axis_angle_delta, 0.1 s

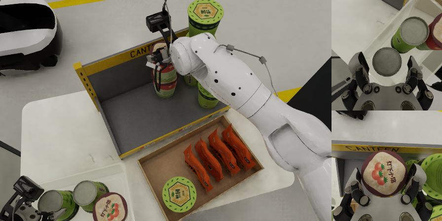R 708 -81 286, 69 14 -71, 20 -98 0, 114. L 377 376 128, 47 -52 -71, -75 -66 -1, 104. Camera 196 63 897, 44 -13 -89, -28 -96 0

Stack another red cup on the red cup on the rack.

right position: 0.0 0.0 -0.1; rotation: 0.90 0.43 0.00 0.1; gripper: 7.4
left position: 0.1 -0.2 -0.8; rotation: -1.00 -0.08 -0.02 0.4; gripper: 10.4
